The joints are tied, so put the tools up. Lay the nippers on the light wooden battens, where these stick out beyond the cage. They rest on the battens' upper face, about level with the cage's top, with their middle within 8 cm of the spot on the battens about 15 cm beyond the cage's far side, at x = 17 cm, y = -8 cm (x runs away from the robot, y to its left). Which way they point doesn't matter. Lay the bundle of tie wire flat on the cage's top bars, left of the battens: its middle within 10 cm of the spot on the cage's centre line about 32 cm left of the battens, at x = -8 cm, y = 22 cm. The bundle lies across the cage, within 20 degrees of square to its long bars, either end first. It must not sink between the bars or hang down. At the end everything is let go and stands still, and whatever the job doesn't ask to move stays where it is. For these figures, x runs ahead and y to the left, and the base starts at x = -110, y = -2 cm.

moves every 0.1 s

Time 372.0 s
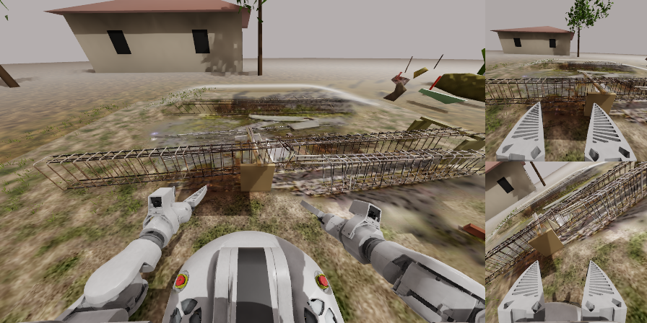C538 R574624327499562579587539470119e548590189 L446612342497533594600498504119e439580177 E500539

B505500499 E504499
B510500500
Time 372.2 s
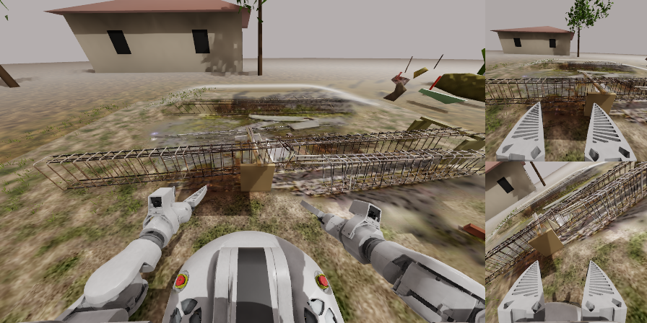C538 R574624327499562579587539470119e548590189 L446612342497533594600498504119e439580177 E500539

B515500500
B519500500
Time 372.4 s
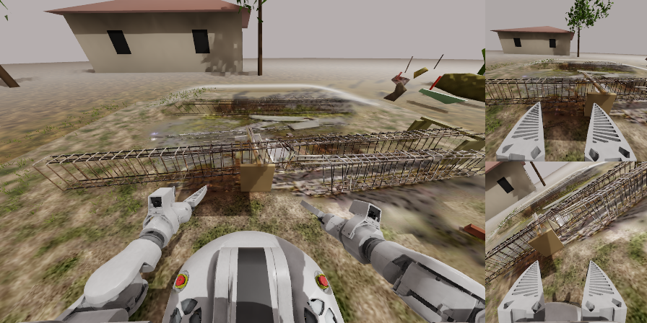C538 R574624327499562579587539470119e548590189 L446612342497533594600498504119e439580177 E500539

B521500500
B522500500
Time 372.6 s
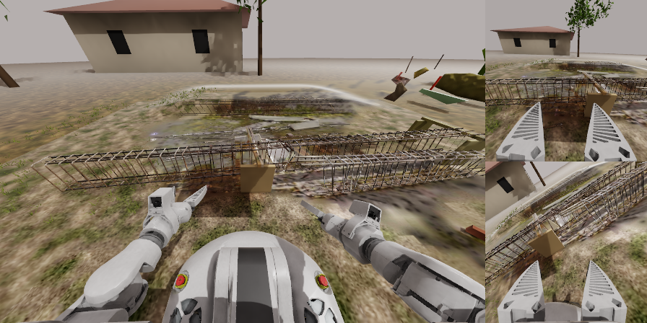C538 R574624327499562579587539470119e548590189 L446612342497533594600498504119e439580177 E500539

B522500500
B523500500
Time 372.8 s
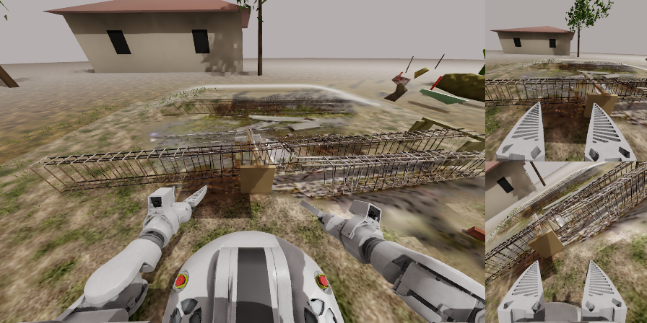C538 R574624327499562579587539470119e548590189 L446612342497533594600498504119e439580177 E500539

B523500500
B523500500
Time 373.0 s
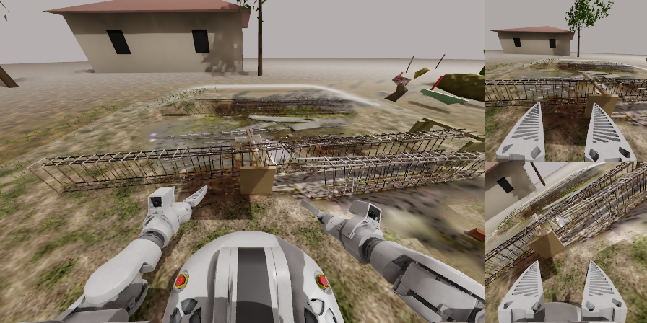C538 R574624327499562579587539470119e548590189 L446612342497533594600498504119e439580177 E500539

B523500500
B522500500
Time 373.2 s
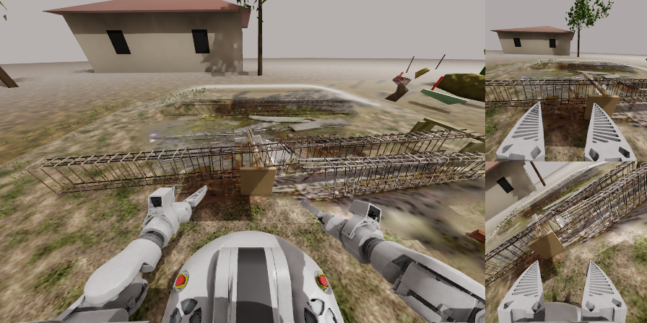C538 R574624327499562579587539470119e548590189 L446612342497533594600498504119e439580177 E500539

B522500500
B522500500
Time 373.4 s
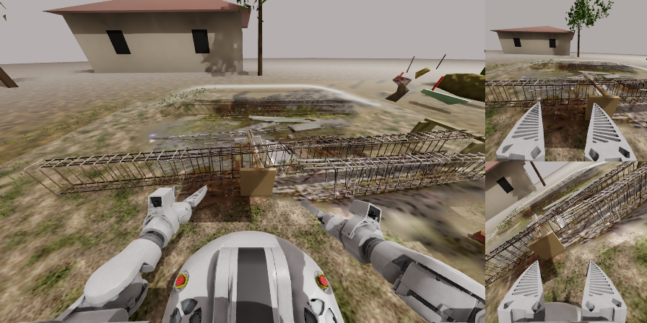C538 R574624327499562579587539470119e548590189 L446612342497533594600498504119e439580177 E500539

B522500500
B523500500
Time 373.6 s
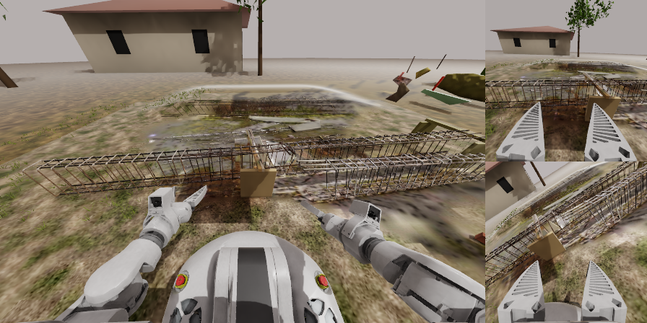C538 R574624327499562579587539470119e548590189 L446612342497533594600498504119e439580177 E500539

B523500500
B523500500
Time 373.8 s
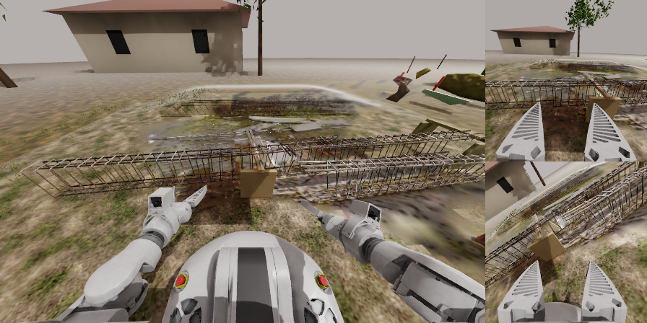C538 R574624327499562579587539470119e548590189 L446612342497533594600498504119e439580177 E500539

B523500500
B523500500
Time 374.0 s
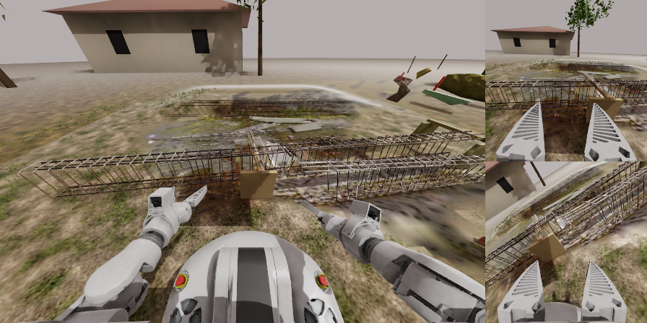C538 R574624327499562579587539470119e548590189 L446612342497533594600498504119e439580177 E500539

B522500500
B522500500
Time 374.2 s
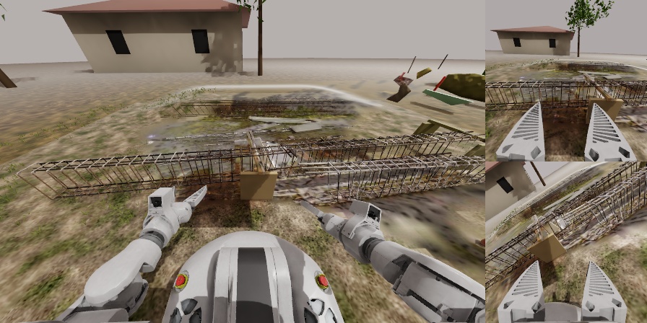C538 R574624327499562579587539470119e548590189 L446612342497533594600498504119e439580177 E500539

B522500500
B522500500
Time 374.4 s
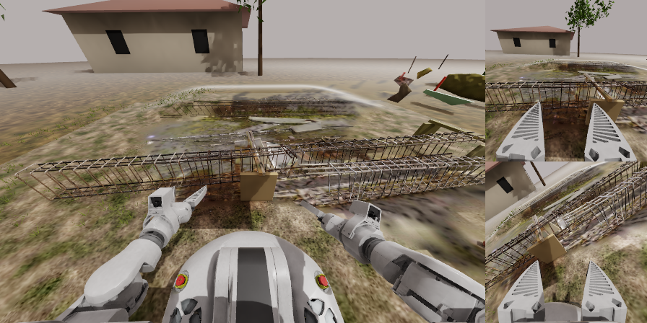C538 R574624327499562579587539470119e548590189 L446612342497533594600498504119e439580177 E500539

B523500500
B523500500
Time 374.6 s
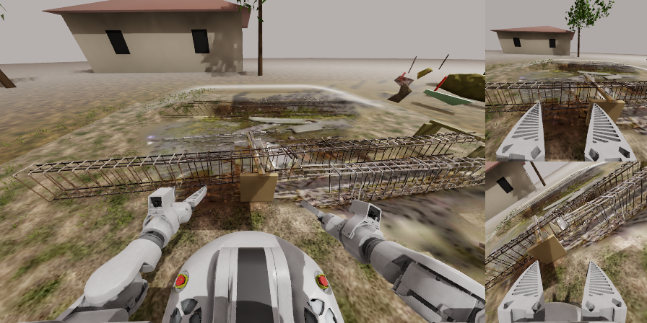C538 R574624327499562579587539470119e548590189 L446612342497533594600498504119e439580177 E500539

B523500500
B523500500
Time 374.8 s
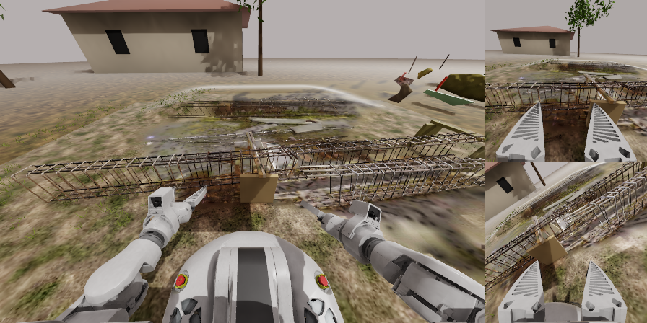C538 R574624327499562579587539470119e548590189 L446612342497533594600498504119e439580177 E500539

B523500500
B522500500
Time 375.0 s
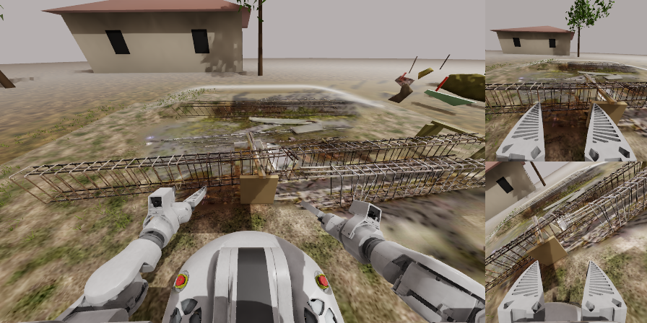C538 R574624327499562579587539470119e548590189 L446612342497533594600498504119e439580177 E500539

B522500500
B522500500
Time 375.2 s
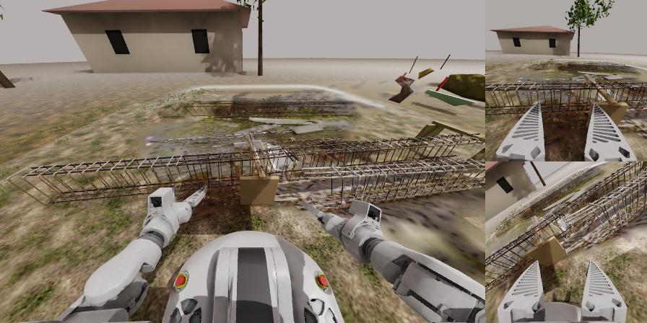C538 R574624327499562579587539470119e548590189 L446612342497533594600498504119e439580177 E500539

B522500500
B523500500
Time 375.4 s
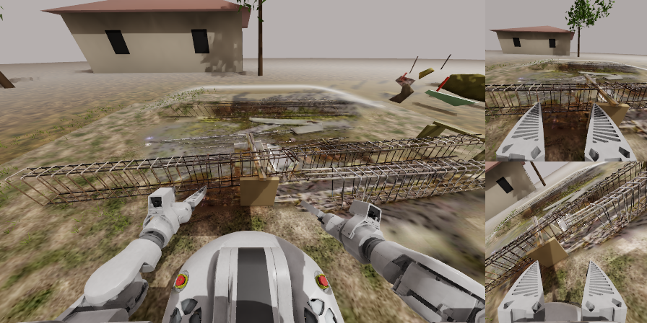C538 R574624327499562579587539470119e548590189 L446612342497533594600498504119e439580177 E500539

B523500500
B523500500
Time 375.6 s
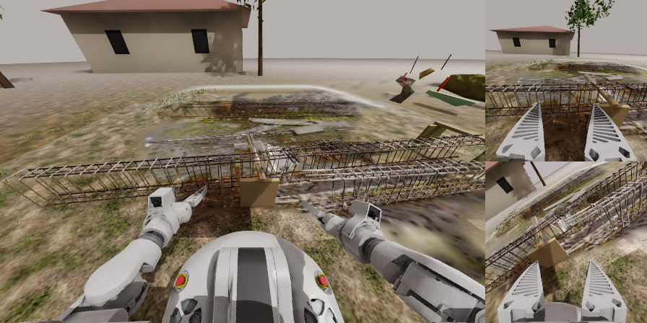C538 R574624327499562579587539470119e548590189 L446612342497533594600498504119e439580177 E500539

B523499500
B523499500
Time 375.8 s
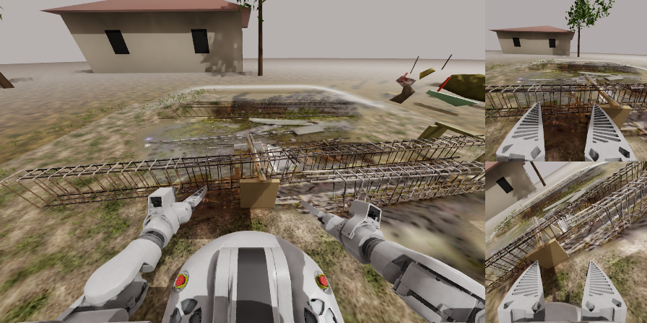C538 R574624327499562579587539470119e548590189 L446612342497533594600498504119e439580177 E500539

B522500500
B522500500
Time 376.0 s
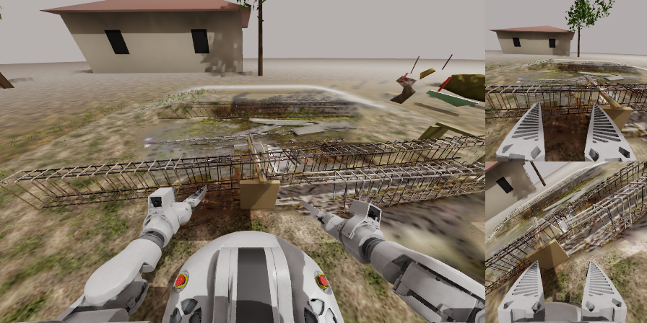C538 R574624327499562579587539470119e548590189 L446612342497533594600498504119e439580177 E500539

B522499500
B522499500
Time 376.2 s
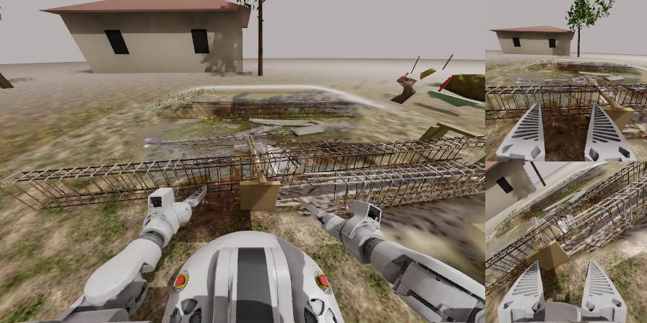C538 R574624327499562579587539470119e548590189 L446612342497533594600498504119e439580177 E500539

B523499500
B523499500
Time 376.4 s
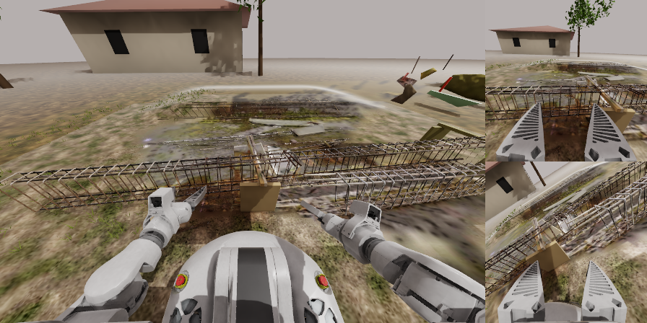C538 R574624327499562579587539470119e548590189 L446612342497533594600498504119e439580177 E500539

B523499500
B523499500
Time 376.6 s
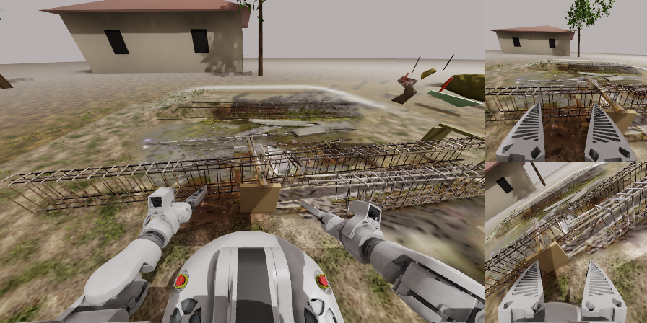C538 R574624327499562579587539470119e548590189 L446612342497533594600498504119e439580177 E500539

B523499500
B523499500
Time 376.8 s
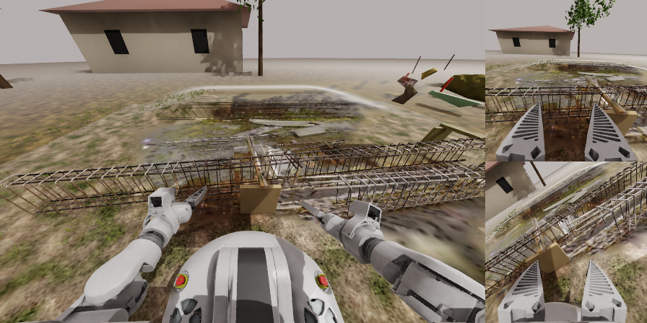C538 R574624327499562579587539470119e548590189 L446612342497533594600498504119e439580177 E500539

B522499500
B522499500
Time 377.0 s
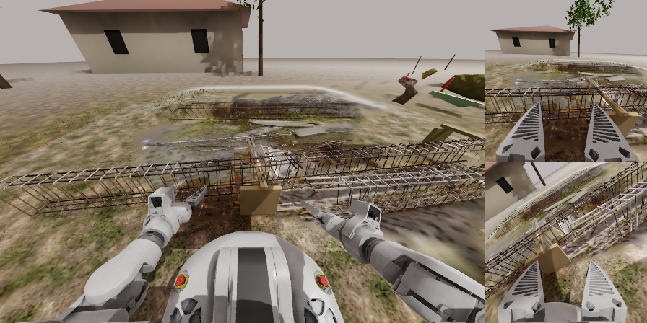C538 R574624327499562579587539470119e548590189 L446612342497533594600498504119e439580177 E500539

B522499500
B522499500
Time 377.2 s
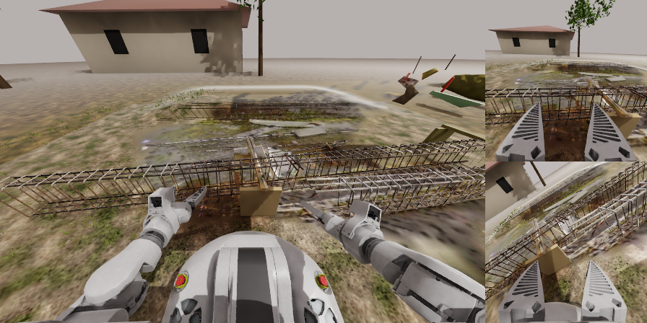C538 R574624327499562579587539470119e548590189 L446612342497533594600498504119e439580177 E500539

B523499500
B523499500
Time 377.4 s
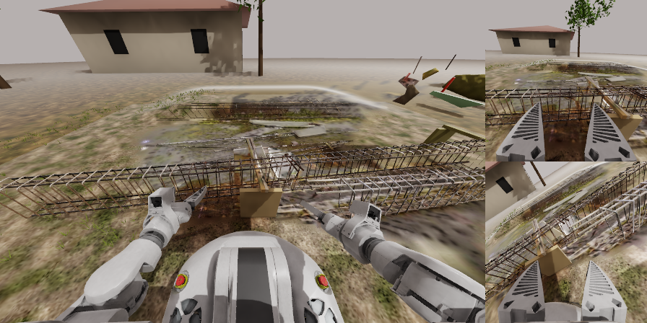C538 R574624327499562579587539470119e548590189 L446612342497533594600498504119e439580177 E500539

B523499500
B523499500
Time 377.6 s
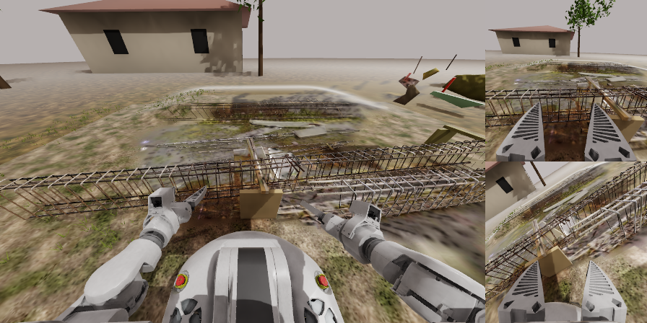C538 R574624327499562579587539470119e548590189 L446612342497533594600498504119e439580177 E500539

B522499500
B522499500
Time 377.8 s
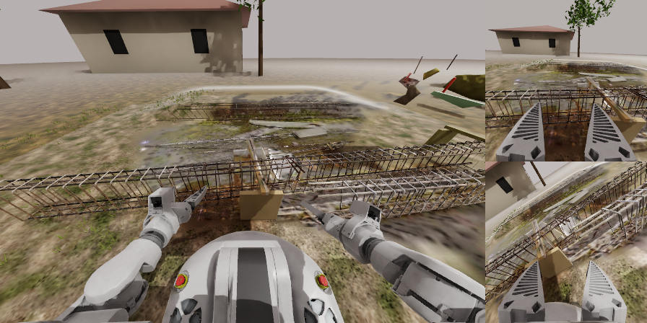C538 R574624327499562579587539470119e548590189 L446612342497533594600498504119e439580177 E500539

B522499500
B522499500
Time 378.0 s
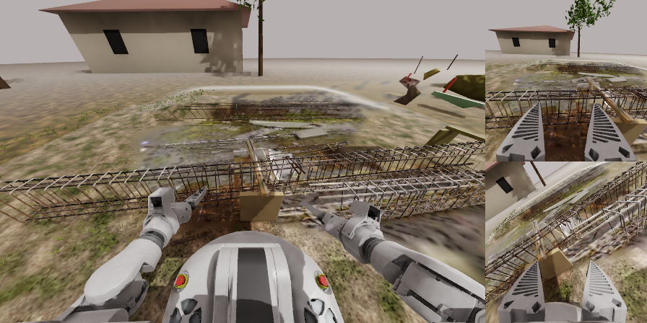C538 R574624327499562579587539470119e548590189 L446612342497533594600498504119e439580177 E500539

B523499500
B523499500
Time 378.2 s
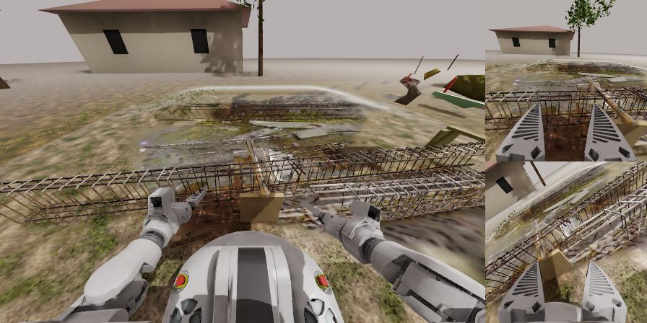C538 R574624327499562579587539470119e548590189 L446612342497533594600498504119e439580177 E500539

B523499500
B523499500
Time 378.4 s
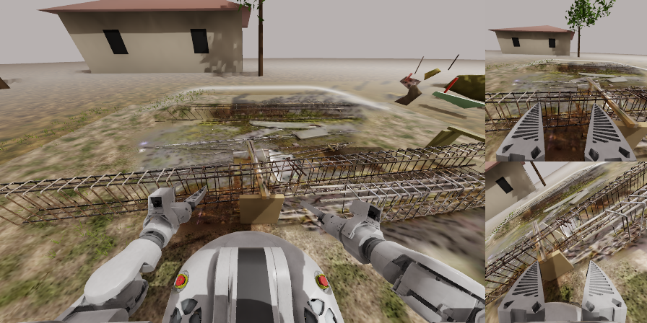C538 R574624327499562579587539470119e548590189 L446612342497533594600498504119e439580177 E500539

B523499500
B522499500
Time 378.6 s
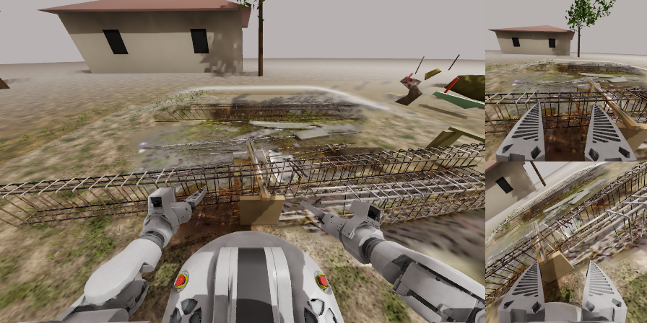C538 R574624327499562579587539470119e548590189 L446612342497533594600498504119e439580177 E500539

B522499500
B522499500
